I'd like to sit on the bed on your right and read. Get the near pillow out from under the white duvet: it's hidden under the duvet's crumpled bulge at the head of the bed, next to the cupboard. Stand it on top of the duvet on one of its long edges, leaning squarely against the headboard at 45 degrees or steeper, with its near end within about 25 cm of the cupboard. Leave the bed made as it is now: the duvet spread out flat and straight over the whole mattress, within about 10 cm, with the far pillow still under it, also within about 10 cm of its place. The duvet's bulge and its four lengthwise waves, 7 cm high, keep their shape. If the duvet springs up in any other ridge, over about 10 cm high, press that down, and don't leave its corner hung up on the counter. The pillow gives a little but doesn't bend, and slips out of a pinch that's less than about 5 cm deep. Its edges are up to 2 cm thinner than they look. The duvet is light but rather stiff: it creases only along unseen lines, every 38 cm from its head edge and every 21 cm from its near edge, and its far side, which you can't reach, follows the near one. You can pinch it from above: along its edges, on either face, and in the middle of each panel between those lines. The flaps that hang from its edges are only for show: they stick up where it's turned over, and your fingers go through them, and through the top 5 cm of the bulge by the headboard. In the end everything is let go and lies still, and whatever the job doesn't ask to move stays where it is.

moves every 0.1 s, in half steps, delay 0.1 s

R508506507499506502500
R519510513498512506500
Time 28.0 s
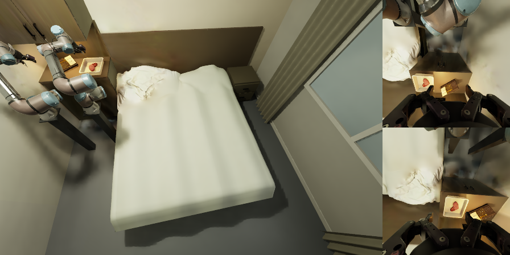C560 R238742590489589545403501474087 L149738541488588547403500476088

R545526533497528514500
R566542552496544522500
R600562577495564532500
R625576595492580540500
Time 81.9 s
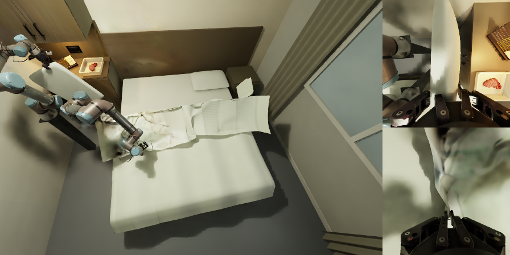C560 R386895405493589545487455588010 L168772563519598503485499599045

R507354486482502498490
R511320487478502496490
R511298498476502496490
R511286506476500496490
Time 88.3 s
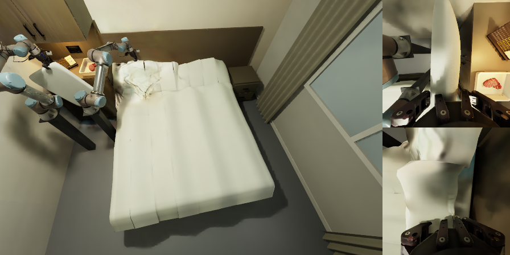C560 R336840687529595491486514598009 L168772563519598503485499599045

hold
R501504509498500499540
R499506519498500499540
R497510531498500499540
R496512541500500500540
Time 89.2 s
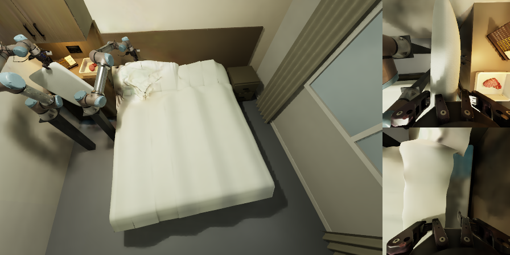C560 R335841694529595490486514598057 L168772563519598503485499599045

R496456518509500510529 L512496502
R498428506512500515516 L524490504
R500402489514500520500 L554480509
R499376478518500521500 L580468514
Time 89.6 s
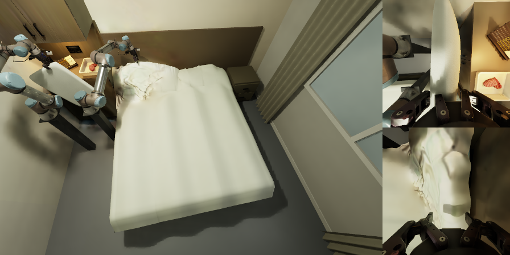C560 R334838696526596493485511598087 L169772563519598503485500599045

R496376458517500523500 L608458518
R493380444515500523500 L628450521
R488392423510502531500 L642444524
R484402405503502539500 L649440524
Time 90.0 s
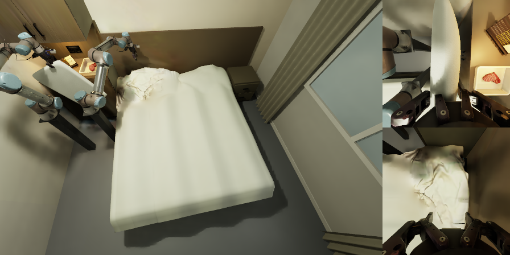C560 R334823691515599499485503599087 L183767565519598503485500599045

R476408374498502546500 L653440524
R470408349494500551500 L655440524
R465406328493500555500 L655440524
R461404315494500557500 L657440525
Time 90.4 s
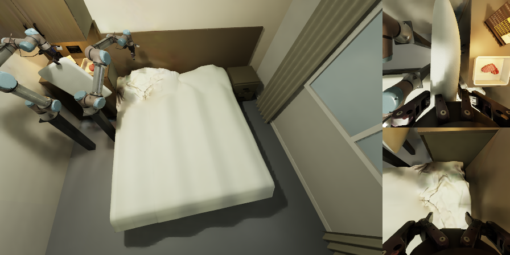C560 R331813676496600498485501599087 L201759568519598503485500599045

R460402307493500559500 L657438525
R457402303493500559500 L658438523
R457400301493500559500 L658440523
R455400301491500559500 L658440523
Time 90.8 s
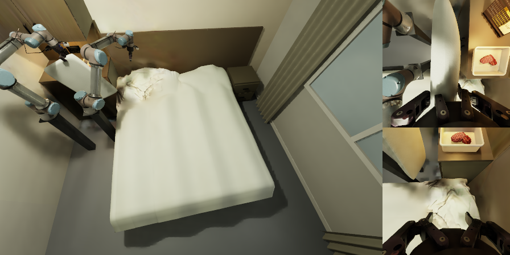C560 R327803656475597495484501599087 L218753571519598503485499599045

R458400300491502559500 L656440523
R458400300491502559500 L656440523
R458400300491502559500 L649442522
R457398301493502559500 L641446522499500502490
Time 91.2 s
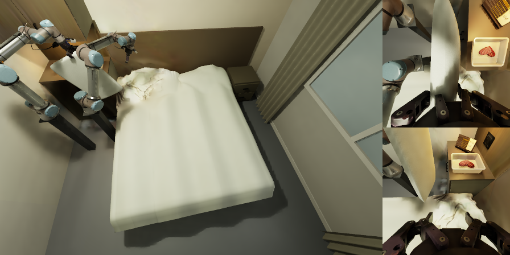C560 R321790629449586491484501599087 L239745575519598503485499599045

R457398301493500559500 L617456517
R457398303493500559500 L595464513
R460406317493500555500 L563476508
R465414334494502551500 L538486505
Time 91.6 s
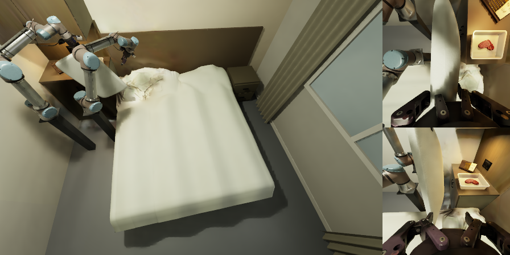C560 R317780608432573488484501599087 L251740577518598503485500599045

R472430366496502541500 L520492503
R477444394497502531500 L510496502
R485462431499502521500 L504498499
R490476458500500513500
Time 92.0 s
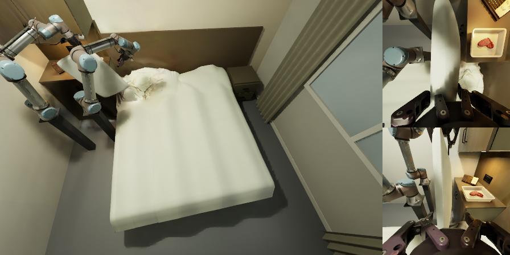C560 R314772591420559487484501599087 L255739577518598503485500599045

R494486476500500506500
R496492488 L496502499
R498494493 L496502499
R498496495 L496502499
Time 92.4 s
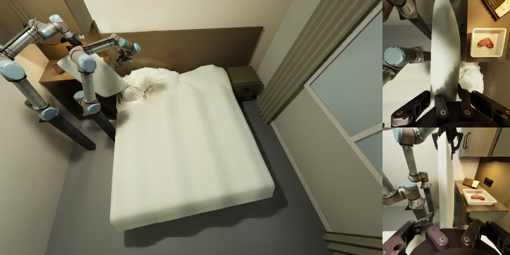C560 R313770587418555486484501599087 L255739577518598503485500599045

R499496497
hold
hold
hold
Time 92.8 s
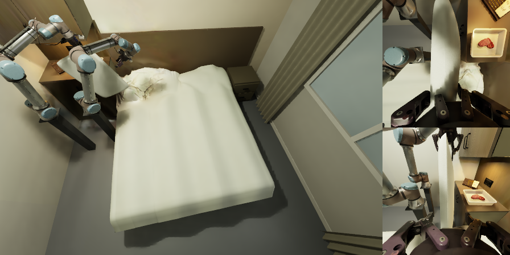C560 R312769587418555487484500599087 L255739577518598503485500599045

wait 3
R492508499
R484512498
R461528496
R440540495
R428546493
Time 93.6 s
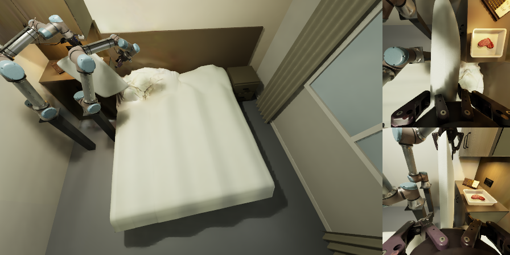C560 R310771587418556487484500599087 L255739577518598503485499599045

R422550491
R427548490
R431546490
R433544491
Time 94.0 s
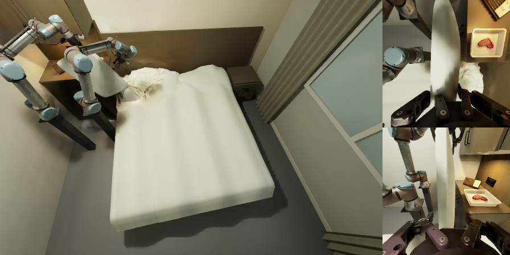C560 R301777586418556487484500599087 L255739577518598503485500599045

R438542490
R438542490
R438540490
R440540491
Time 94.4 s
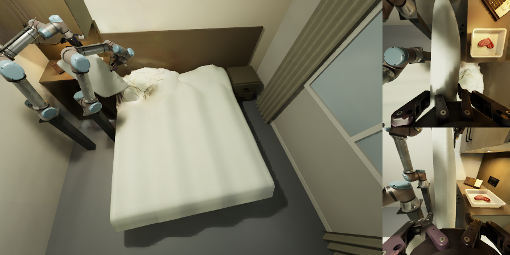C560 R293782585418556487484500599087 L255739577518598503485500599045

R440540491
R446536491
R452532491
R464524493500500500460
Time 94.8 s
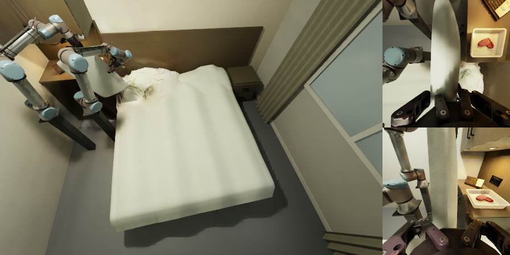C560 R287787583418556487484500599087 L255739577518598503485500599045

R476516496500500500460
R486508497500500500460
R494504500
R496502501500500500460
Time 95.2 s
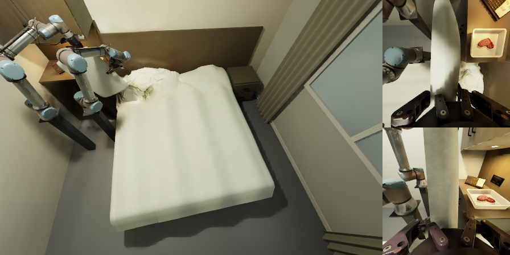C560 R284789583418556487484500599060 L255739577518598503485500599045

R498500499500500500460
R500500500500500500460
R500500500500500500460
R501500498500500500460
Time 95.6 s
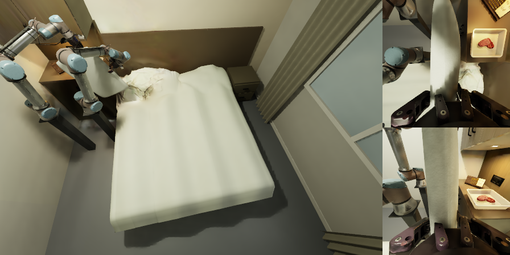C560 R284789583418556487485500599042 L255739577518598503485500599044

R500500500500500500460
R500500500500500500460
R502498501
R502498501
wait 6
R518502502501500492490 L504510501501500492490
R535504504502500484490 L506522502502500484490
R563510508504500472490 L512542502504500472490
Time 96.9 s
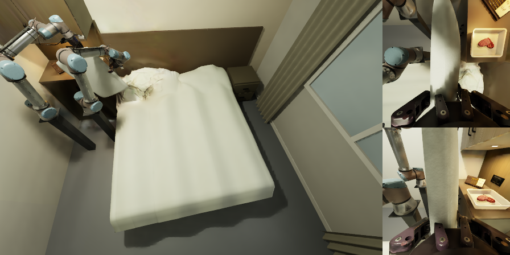C560 R284789583419557487484500599042 L255739577519598503485500599044

R583512511505500462490 L518560504505500462490
R607516516507500451490 L526582505507500451490
R624518517508500443490 L534598506508500443490
R639518521509500435490 L544618508511500436490
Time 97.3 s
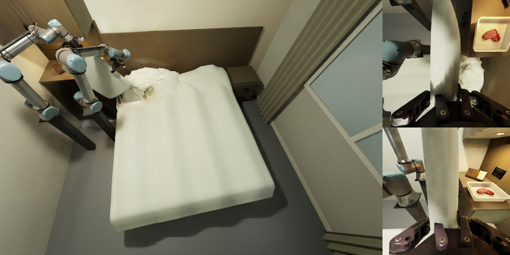C560 R293791584427568488484501599042 L257746577533594505485500599044

R652520521510500431490 L552632508511500429490
R659520524511502428490 L567646509512500426490
R666520524513502424490 L578658509511500423490
R668520523513502424490 L591666512511500423490
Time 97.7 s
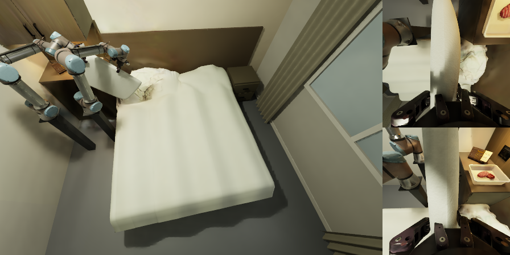C560 R313795587453588492484501599042 L265763579561578509485500599044

R668520523511502423490 L600672511511500423490
R663520521510500425490 L611672511510500425490
R656518521510500427490 L617670511511500428490
R646516519509500433490 L617662511509500433490
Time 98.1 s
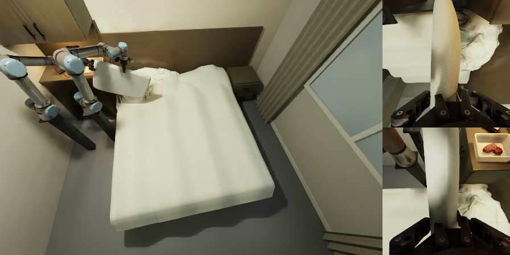C560 R330797590479598496485501599042 L275780581580558512485500599044

R637516516508500437490 L618656509511500436490
R620512514507502445490 L609642505509500441490
R607510511507502451490 L600628505508502450490
R576508508503502467490 L572596501505502463540
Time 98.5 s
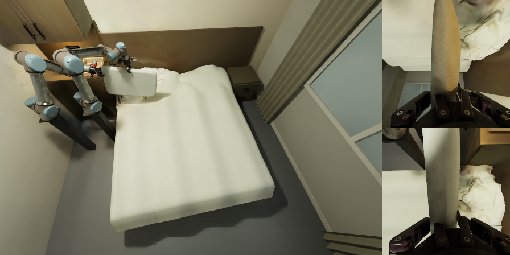C560 R346799592505600500485501599042 L289796583592536514485500599044

R549506505503500480490 L546566497502502477540
R528504504502500488490 L525540496500500487540
R516500502500500494490 L511522498500500494540
R510500502 L506512500499500497538
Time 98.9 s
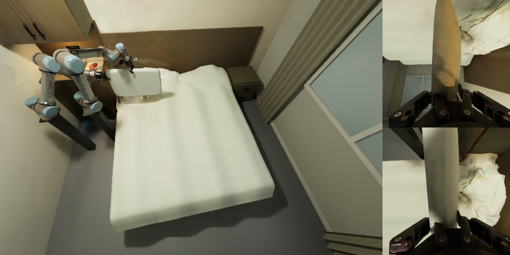C560 R353800593516599502485501599042 L296806583596523514485500599066

R506500500 L502506501500500500522
R504500499 L500502500500500500506
hold
L497496501
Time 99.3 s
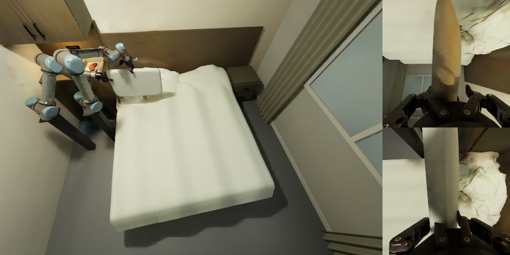C560 R353800593517599501485501599042 L297807583596523514485500599087

L497496501
L497496501
L497496501
L497496501
hold
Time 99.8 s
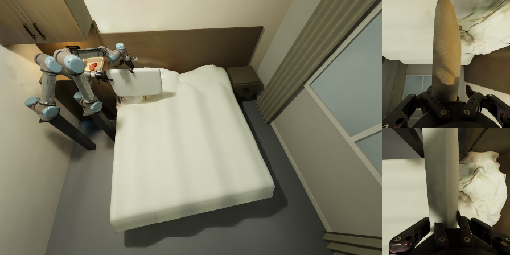C560 R354800593517599501485501599042 L296806583596523514485500599088

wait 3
L488498498
L476494496
L440486489
L410478484
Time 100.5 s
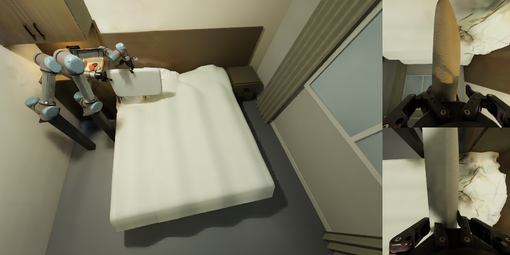C560 R353800593517599501485501599042 L295806583596523514485500599088

R497500514 L380466480
R494500528 L358458476
R487500565503500499490 L353446476499500508500
R480502601 L354436475496500516500
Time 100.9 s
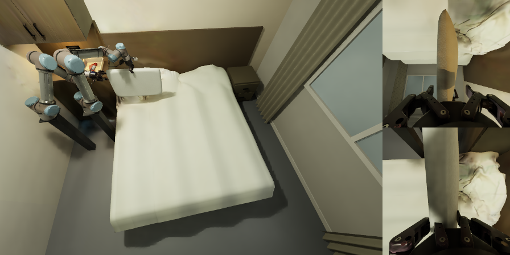C560 R353800595517599501485501599042 L279802581596523514485500599088

R473502644505500498490 L360422475496500524500
R466502675506500496490 L367414473495500530500
R462502699506500496490 L374410473494500534500
R459500711506500496490 L378410473493500536500
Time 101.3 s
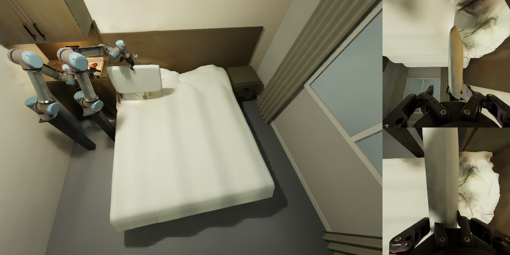C560 R350800609518598503485499599042 L265793579594532514485500599088

R457502718506500496490 L399426474494502530500
R456502720506500496490 L419440477496502524500
R455502722506500496490 L447460483496502516500
R455502724506500496490 L468476488498500510500
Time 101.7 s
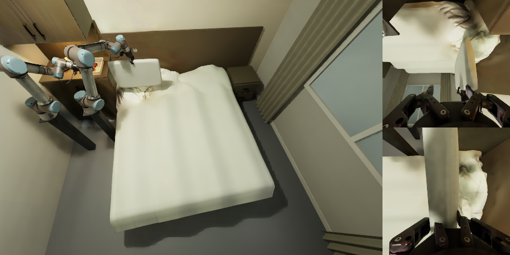C560 R345800638520598506486497599042 L251783576588545513485500599088

R455502724506500496490 L483486494
R455502724506500496490 L492492497
R456506714504500495490 L496496499
R458510704504500495490
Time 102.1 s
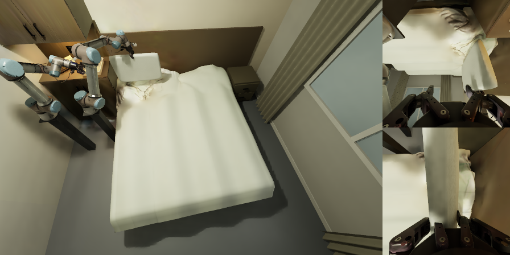C560 R340799665521597508486495599042 L249781575587547513485500599088

R463518689
R466524675
R471532662
R472536652
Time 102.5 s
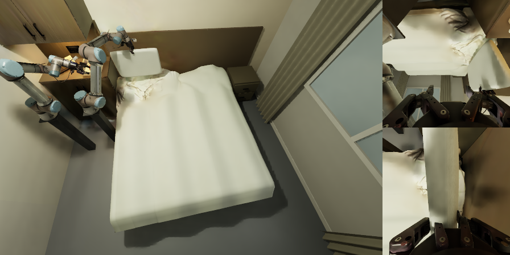C560 R336801685523597510486494599042 L249781575587547513485500599088

R478542626
R482544602
R486548574
R490550552
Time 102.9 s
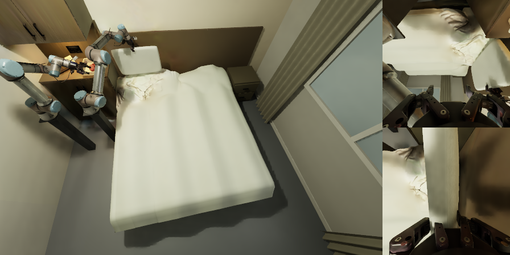C560 R334805701523597510486494599042 L249781575587547513485500599088

R492554533
R494556521
R497554514
R498550510
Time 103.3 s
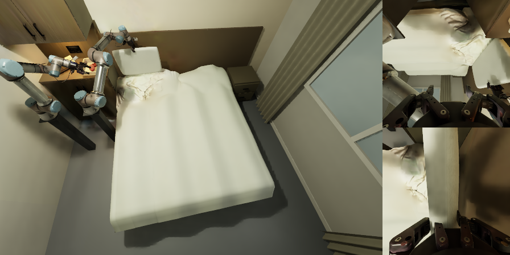C560 R333812706523597510486493599042 L249781575587547513485500599088

R498540506
R497530503
R497520501
R497514501
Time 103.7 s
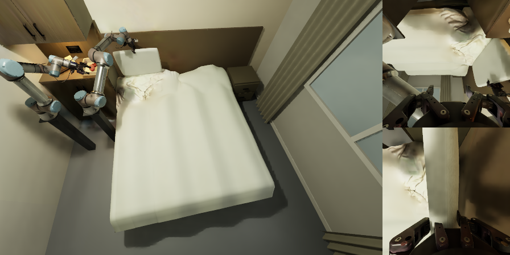C560 R333815707523597510485493599042 L249781575587547513485500599088

R497510501
R500508500
R500508500
R500504500
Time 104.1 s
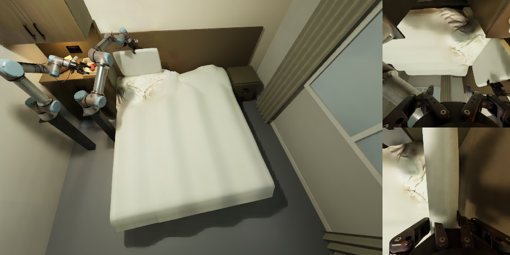C560 R333816707523597510485493599042 L249781575587547513485500599088

hold
hold
hold
hold
R500498500500500500540
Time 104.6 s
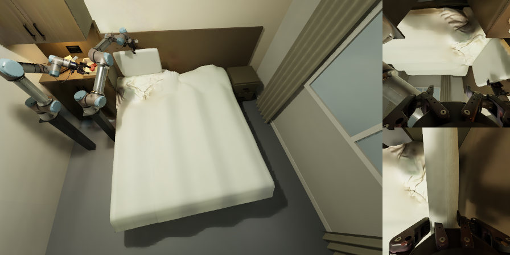C560 R333817707523597509485494599042 L249781575587547513485500599088

R500498500502500501540
R500498500502500501540
R500500500502500501540
R500498500500500500539
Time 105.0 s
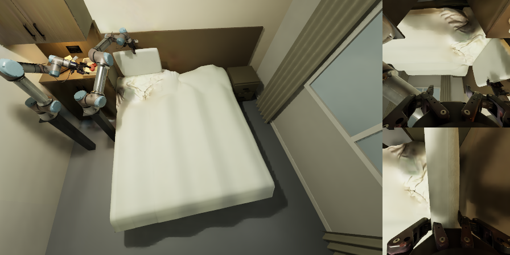C560 R333817707523597509485494599055 L249781575587547513485500599088

R500494500500500500525
R500496500500500500511
R500498500500500500505
hold
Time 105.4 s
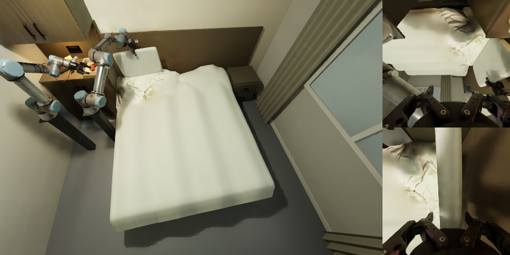C560 R332817707523597510485494599087 L249781575587547513485500599088

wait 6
R498498512502500505500
R496496522507500509500
R495494538510500512500
R492500550513498517500
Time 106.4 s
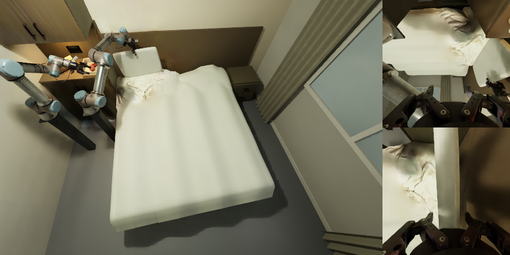C560 R332815708521597512486491599087 L249781575587547513485500599088

R490496562518498515500
R487492570521498512500
R488492574523498508500
R487490576523500506500
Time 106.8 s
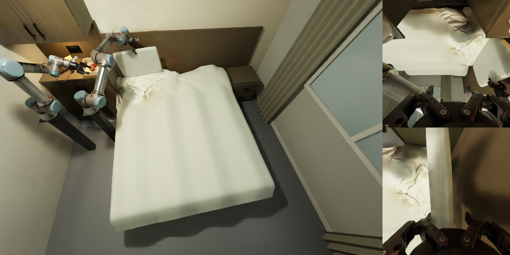C560 R331814715515597519486484598087 L249781575587547513485500599088

R489484572524500504500
R489480571524500504500
R490466558522500504500
R490454550520500503500
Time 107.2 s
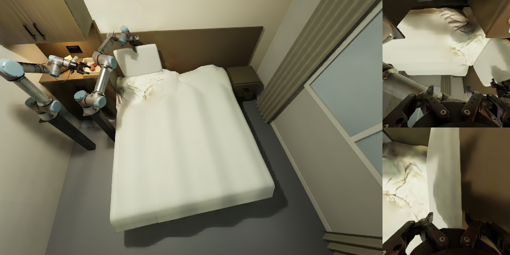C560 R330811725513595530486472595087 L249781575587547513485500599088

R491444535518500502500
R493438525518500502500
R495434507513500505500
R500426489509498505500
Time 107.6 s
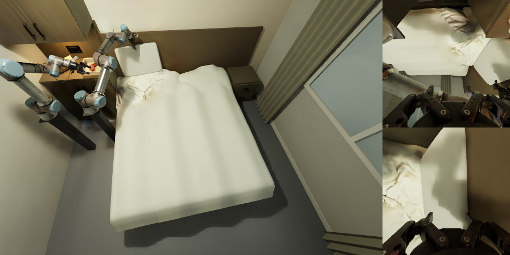C560 R329804729512592537486465593087 L249781575587547513485500599088

R505418463504498506500
R509414441502498507500
R512422421502496507500
R513430407503496510500
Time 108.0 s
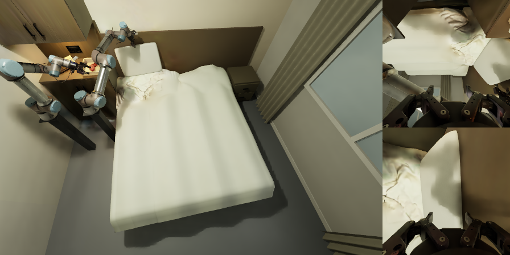C560 R330795726510592539487463592087 L249781575587547513485500599088

R516448385505494510500
R518464364508494514500
R521474342509494516500
R522480323511492517500
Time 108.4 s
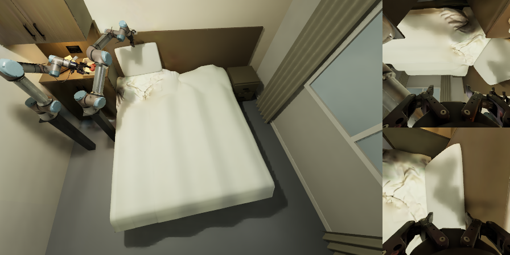C560 R332788713505591541487460591087 L249781575587547513485500599088

R523482319510492519500
R522484323509492516500
R517488353508494514500
R513492383507496511500
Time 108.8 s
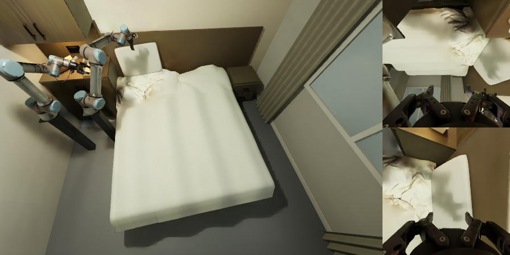C560 R335785690496589545487455588087 L249781575587547513485500599088

R507496422504498508500
R504500453
R503500475
R500502487
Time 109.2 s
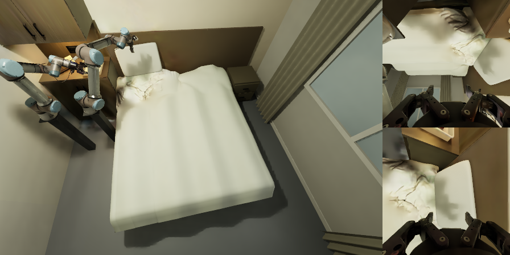C560 R336784681493588546488453587087 L249781575587547513485500599088

R500502494
R499502496
hold
hold
